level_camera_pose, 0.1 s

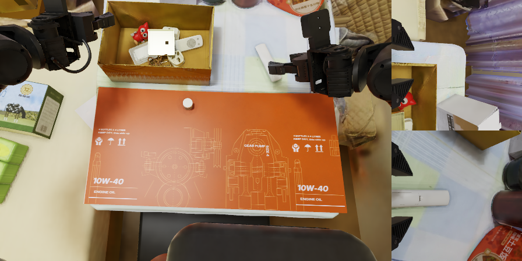R 254 683 372, -19 83 52, 94 0 35, 61. L -265 609 469, 4 70 71, 100 -1 -5, 43. Camera 776, 0 97 24, 100 0 0
R564671343481583552594500535061 L434652367504570571600499495043

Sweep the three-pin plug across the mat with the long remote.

done
